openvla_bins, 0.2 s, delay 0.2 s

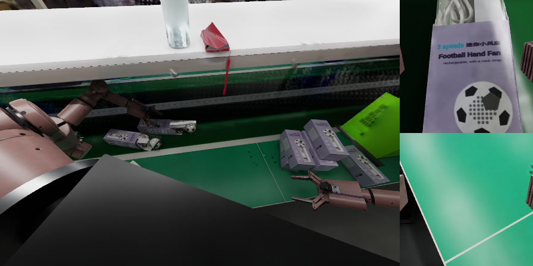R 381 226 541, -77 12 63, 35 -74 57, 81. L -240 -79 804, 70 36 61, -3 88 -48, 81. Base. Head 19 53. Camera 681, -1 -61 -79

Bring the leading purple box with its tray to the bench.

128 128 128 128 128 128 253 130 133 130 128 128 128 253 128 128 128 128 128
